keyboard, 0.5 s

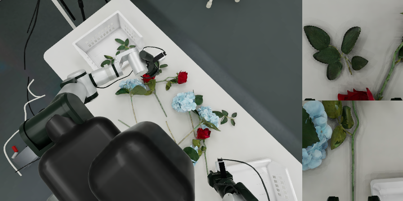R 332 917 -212, -3 95 30, 99 -1 13, 27. L 13 941 370, 35 91 23, 56 -1 -83, 70. Camera 1056, 0 98 18, 100 0 0

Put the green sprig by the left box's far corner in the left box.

R> x1 L> f22 w7 q5 j1
